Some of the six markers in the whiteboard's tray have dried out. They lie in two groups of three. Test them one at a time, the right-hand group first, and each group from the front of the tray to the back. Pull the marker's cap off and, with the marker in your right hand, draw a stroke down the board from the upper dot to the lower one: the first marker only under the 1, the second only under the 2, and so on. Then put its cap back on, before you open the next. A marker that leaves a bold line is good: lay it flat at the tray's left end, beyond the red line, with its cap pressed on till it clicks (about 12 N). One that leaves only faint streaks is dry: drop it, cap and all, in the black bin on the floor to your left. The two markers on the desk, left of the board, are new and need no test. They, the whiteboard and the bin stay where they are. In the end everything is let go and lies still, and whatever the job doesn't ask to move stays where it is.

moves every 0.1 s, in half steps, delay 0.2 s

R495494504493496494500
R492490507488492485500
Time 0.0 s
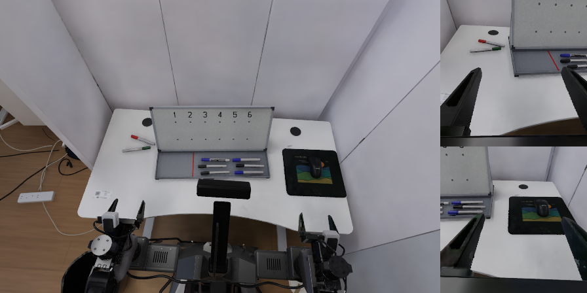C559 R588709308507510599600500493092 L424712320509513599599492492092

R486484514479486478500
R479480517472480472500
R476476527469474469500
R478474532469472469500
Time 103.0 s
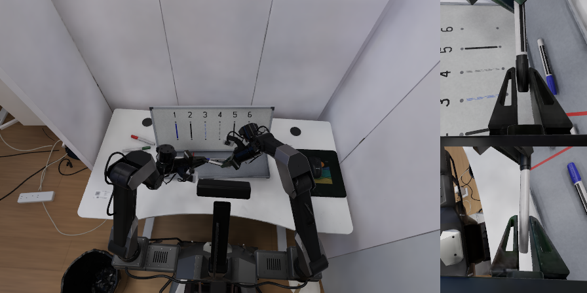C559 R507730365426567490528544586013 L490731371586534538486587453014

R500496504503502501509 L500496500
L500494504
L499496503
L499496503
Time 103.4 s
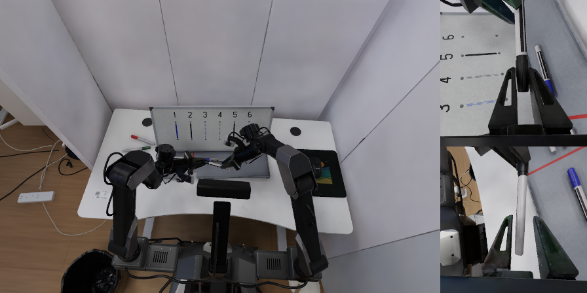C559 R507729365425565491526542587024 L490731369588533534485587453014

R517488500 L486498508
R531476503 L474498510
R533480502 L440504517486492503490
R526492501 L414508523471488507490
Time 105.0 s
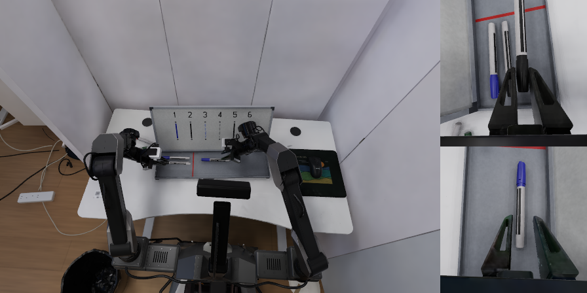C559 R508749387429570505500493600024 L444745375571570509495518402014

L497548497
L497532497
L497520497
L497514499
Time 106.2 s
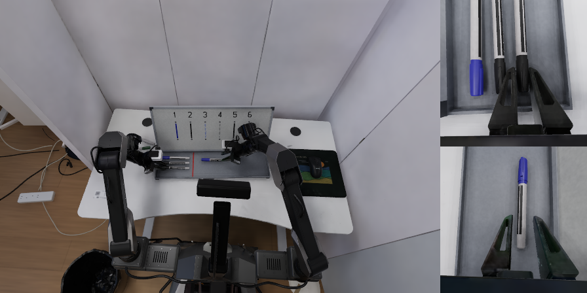C559 R508751386429570506500492600024 L442759376570572502498504400014

hold
hold
hold
hold
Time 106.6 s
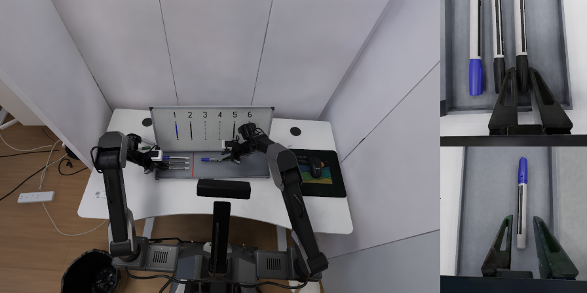C559 R508751386429570506500492600024 L441760376570572502498504400014

R501522504 L500500500500500500514
R502546506 L500500500500500500507
R503554501
R503556497
R502534499 L502470499
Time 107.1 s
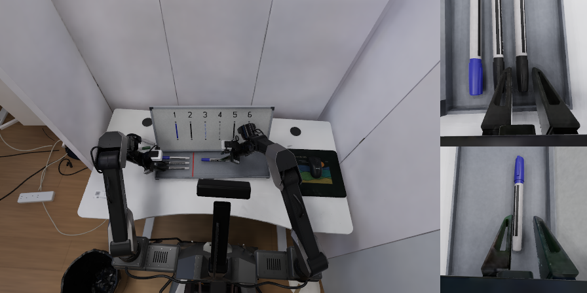C559 R508754388429570507499489599024 L441760376570572502498504400022

R502520499 L501440497
R503508501 L504424499526506496500
R502504499 L506418504553510492500
R502502499499500498475 L517424495559512492509
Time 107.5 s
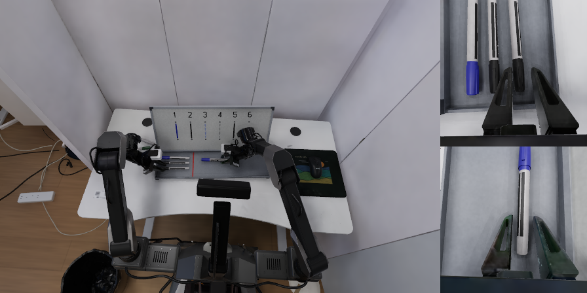C559 R508760388429570506499491600024 L442755374570571501498504400022

R502502499499500498475 L530428495561514491509
R501504497498500501488 L552434495561516491512
R501504497497500499489 L566440493559516492508
R501480497499502498489 L581448492553516492505
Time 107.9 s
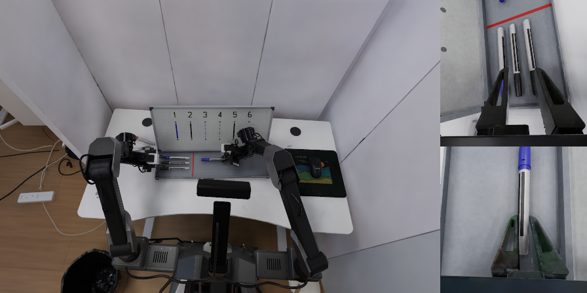C559 R508760388429570506499491600012 L445743375575562523492542410031

R502460495 L584456491548516492500
R499434487488508503490 L591466490545516493500
R495416483476514505490 L595474491543514494500
R490416469469518508490 L588480489535514495500
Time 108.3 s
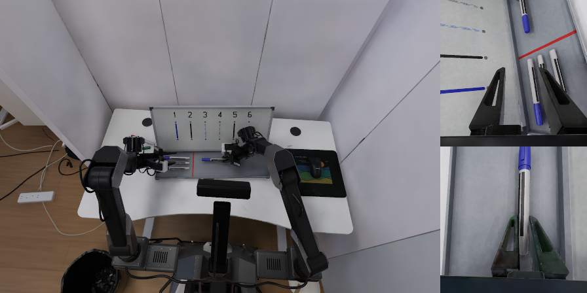C559 R509757386430572505501494600012 L459734376580547537489572431037

R486420458465520509490 L581488488528514495500
R486428441462518508490 L559498492517510495500
R486432430462518506490 L544502491510508498500
R486444432470516505490 L523504493
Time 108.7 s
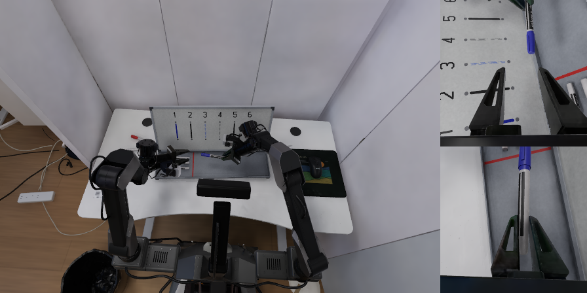C559 R508744382428569500514515598012 L472729376583536542488586451037

R487452439478512504490 L512500493
R490470457486506503490 L507500495
R491480471491502504490 L506500498
R495488487 L506498498
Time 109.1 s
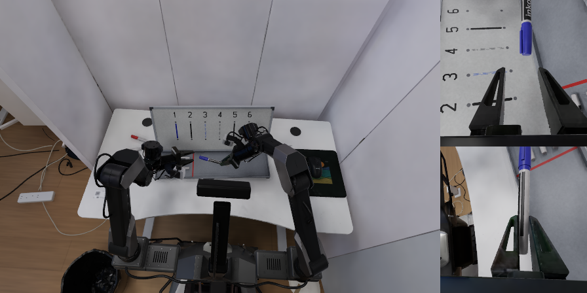C559 R506732368425566493526539588012 L477729375585533541487588455037

R496494495 L504498499
R497496499 L504498499
R497496499
R496496500
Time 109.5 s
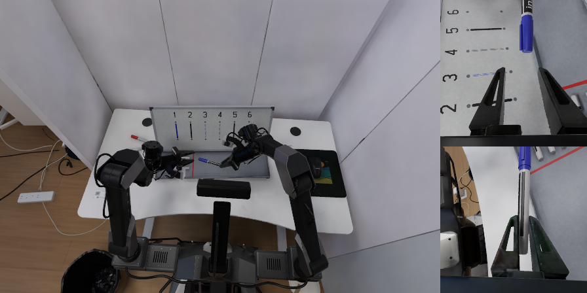C559 R506731366425565491526542587012 L477729375585533541487588455037

R496494500
R497496499
R497496499
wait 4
L526504490
L555508481501502504500
L558506477
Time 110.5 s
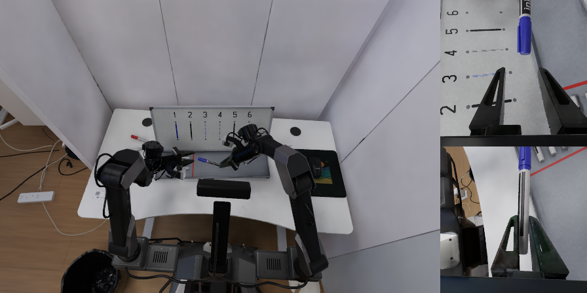C559 R505731366424565491526542587012 L478729375585533541487588455037

L547504482
L525500492500500500486
L513502495500500500486
L506500498500500500468
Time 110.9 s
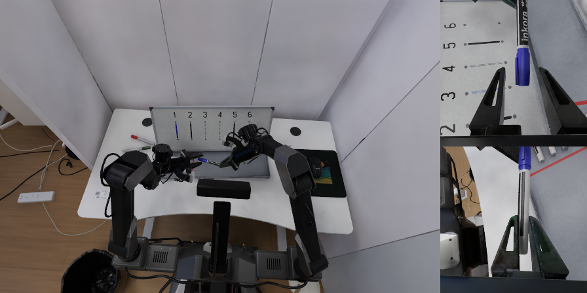C559 R505731366424565491526542587012 L487730372585535541485588455034

L502500499500500500475
L500498500500500500484
L501498502499500498485
L501500502499500498485
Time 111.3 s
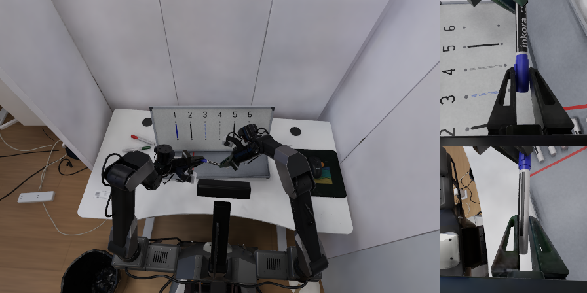C559 R505730366424565491526542587012 L488730371584535540485588455016

R507502497 L493500503
R516502496 L484500504
R519500495 L475498508
R522500496 L465498516
R525504499 L455502522501494502490
R527502498 L443504531501490504490
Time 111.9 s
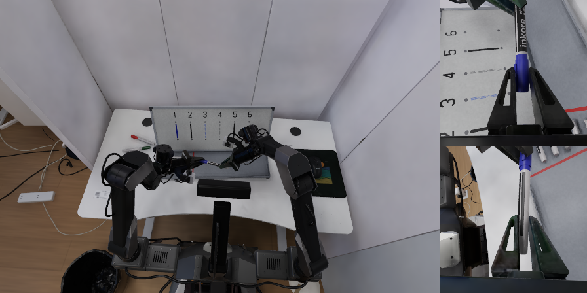C559 R505730365424564491524542587012 L488730370587534537485588455016

R534500499484522504490 L427498539500484506490
R526494501472536515490 L436482527501492502490
R526490501471538520490 L455476518
R528488506471540520490 L466480518
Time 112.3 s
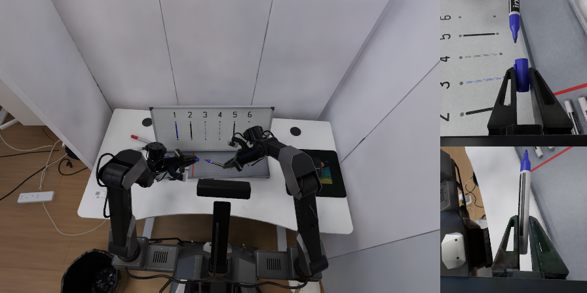C559 R509730364421561493531550581012 L479731373585536538484587453015

R532484511471542520490 L482488509
R533482513474540521490 L491494506
R538480520474540521490 L497496503
R542480524471540520490 L497496503
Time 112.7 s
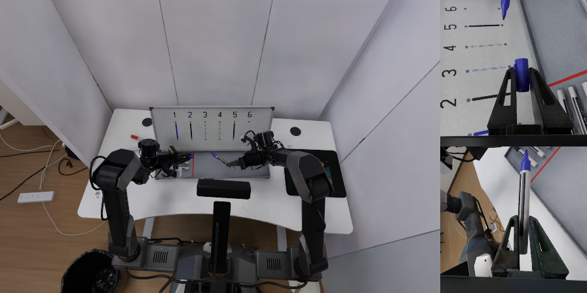C559 R513727365413549503541569559012 L474728375585536540485587453015

R545476532473540519490 L497496503
R549472537473540519490 L497496503
R554470543474540521490 L497498503
R558468550474542521490
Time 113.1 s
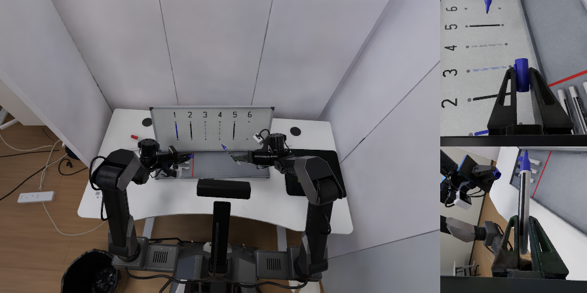C559 R521722371410537521542587525012 L474728375585536540485587454015

R563468557473542519490
R565466561475540518490
R559470556480534514490
R552472551485526510490
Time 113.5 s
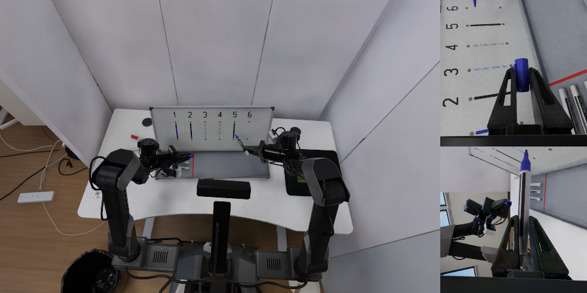C559 R531716380413531538530595492012 L473728375585535540485588454015

R540480536493514505490
R532490526500506500490
R518498512
R509500507
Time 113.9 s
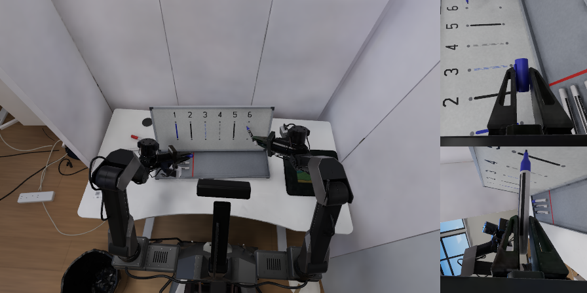C559 R540712388417529548522595479012 L473728375585535540485588454015

R505502502
R503502503
R503502501
R503502501
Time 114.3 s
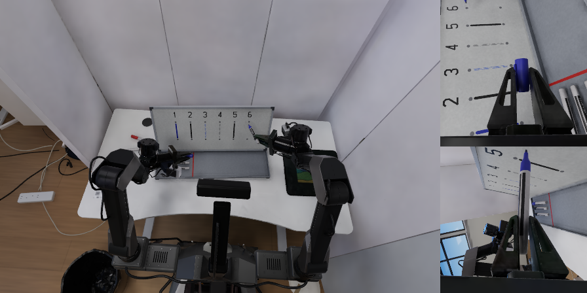C559 R541711390418529549522595479012 L473728375585535540485588454015

R503502501
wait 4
R503500512
R503500525
R503504529
R501506523
R500510511
R500514500
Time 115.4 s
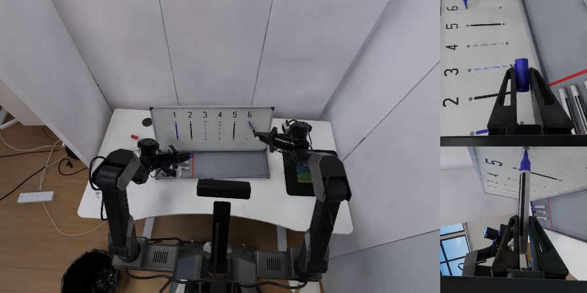C559 R542712393418530549522595479012 L473728375585535540485588454016

R500534489
R500552483
R499568477
R501570476
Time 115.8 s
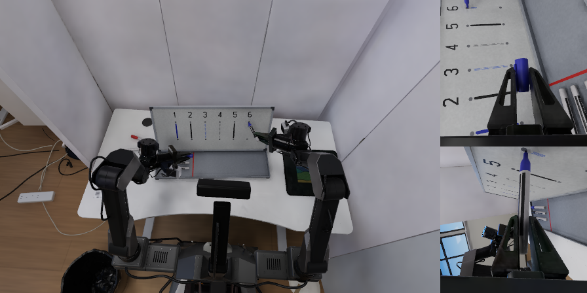C559 R542715393417528549522596482012 L473728375585535540485588454016

R501568476
R501570476
R501560480
R502552484
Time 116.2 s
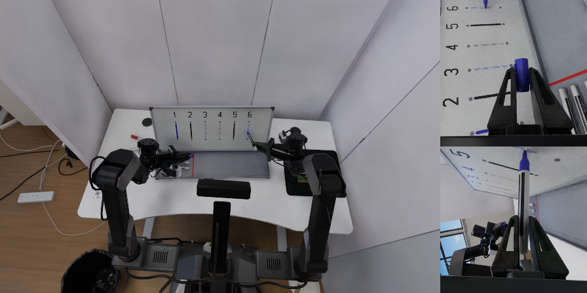C559 R542727389417528549522596481012 L473728375585535540485588454016

R502532489
R503520492
R503500480
R502486463
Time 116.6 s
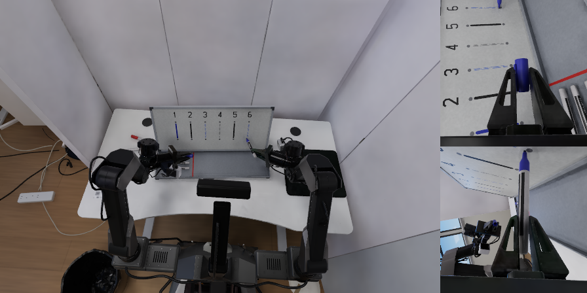C559 R542735386417529548522596480012 L473728375585535540485588454016

R499484453512484493490
R497486454526468483490
R489496461525464482490
R478492472527464481490
